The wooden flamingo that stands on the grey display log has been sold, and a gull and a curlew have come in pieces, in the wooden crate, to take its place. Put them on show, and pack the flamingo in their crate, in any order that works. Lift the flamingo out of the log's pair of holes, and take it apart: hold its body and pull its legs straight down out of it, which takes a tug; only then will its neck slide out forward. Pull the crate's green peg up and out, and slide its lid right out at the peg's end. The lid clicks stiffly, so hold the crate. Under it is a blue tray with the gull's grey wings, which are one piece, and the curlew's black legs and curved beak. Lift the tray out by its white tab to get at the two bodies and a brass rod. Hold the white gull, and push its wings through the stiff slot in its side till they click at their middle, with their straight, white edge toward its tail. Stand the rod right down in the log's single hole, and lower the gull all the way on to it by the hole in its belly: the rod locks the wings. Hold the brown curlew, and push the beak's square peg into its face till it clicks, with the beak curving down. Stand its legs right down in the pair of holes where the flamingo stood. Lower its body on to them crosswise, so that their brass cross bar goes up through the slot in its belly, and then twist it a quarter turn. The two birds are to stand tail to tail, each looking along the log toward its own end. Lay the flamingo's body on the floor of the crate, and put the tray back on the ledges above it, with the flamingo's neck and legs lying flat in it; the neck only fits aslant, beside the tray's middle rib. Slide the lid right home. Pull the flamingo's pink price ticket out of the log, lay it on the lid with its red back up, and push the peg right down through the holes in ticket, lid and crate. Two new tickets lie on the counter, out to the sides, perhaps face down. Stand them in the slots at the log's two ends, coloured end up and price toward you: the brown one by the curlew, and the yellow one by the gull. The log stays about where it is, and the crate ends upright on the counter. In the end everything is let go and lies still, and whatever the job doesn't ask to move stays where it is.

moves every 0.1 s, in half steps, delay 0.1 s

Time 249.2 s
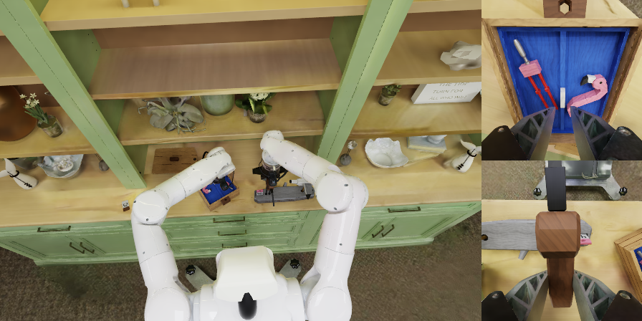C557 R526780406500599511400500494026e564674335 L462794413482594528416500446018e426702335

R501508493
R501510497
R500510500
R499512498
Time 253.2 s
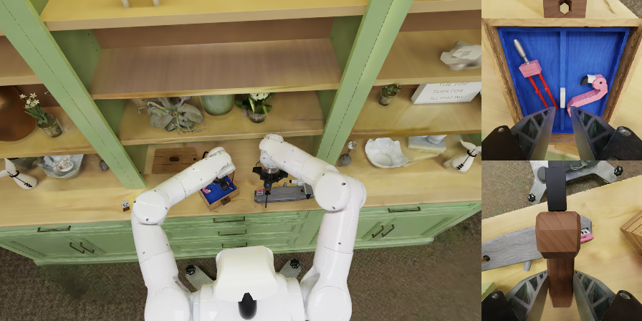C557 R527784406503599512402500522026e564675336 L462794413482594528416500446018e426702335

R505506496500518500490e508508503
R502506495498522501490
R502506495498522501490
R502506495500522500490
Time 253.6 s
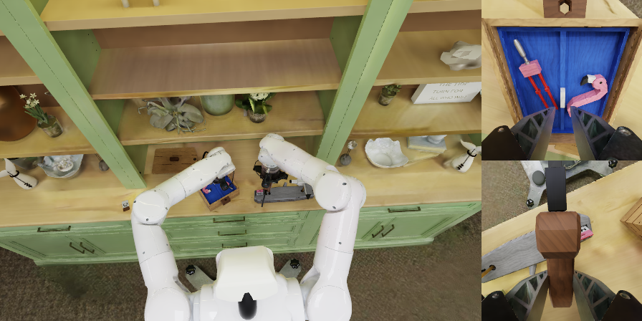C557 R528784406504599511407500538026e564676337 L462794413482594528416500446018e426702335

R504506494500522500490
R504506494500524500490
R504506494498524501490
R504506494497522499490
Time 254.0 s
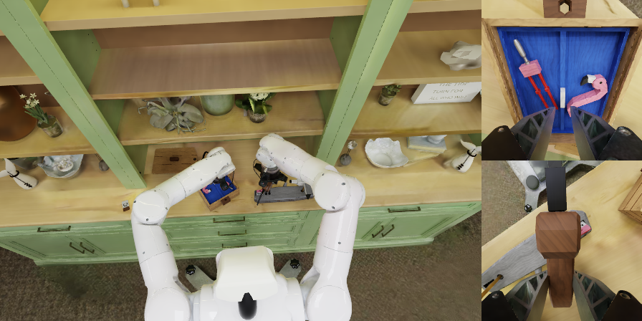C557 R528784405506599511414500551026e563676337 L462794413482594528416500446018e426702335

R504506494499524498490
R504506494500524500490
R504506494498524501490
R504506494498524501490
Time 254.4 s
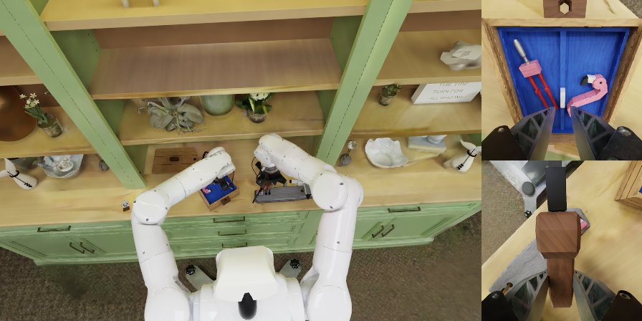C557 R529784405508599509426500567026e562676337 L462794413482594528416500446018e426702335

R502506495500522500490
R501506493500522500490
R503506492500524500490
R503506492498524501490e505512506
